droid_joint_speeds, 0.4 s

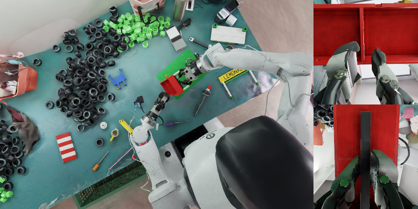R joints -11 -40 -7 -94 135 40 0, 388 -36 204, -2 83 -55, -98 -11 -14, 13. L joints 97 -85 -87 -98 -2 -17 -58, 357 44 207, 48 -88 2, -13 -5 99, 17. Camera 296 130 1265, 4 -2 -100, -48 -88 0

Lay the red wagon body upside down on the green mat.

[0.00, 0.00, 0.00, 0.00, 0.00, 0.00, 0.00, 1.00, 0.02, 0.01, -0.02, -0.02, -0.02, -0.01, -0.01, 0.86]
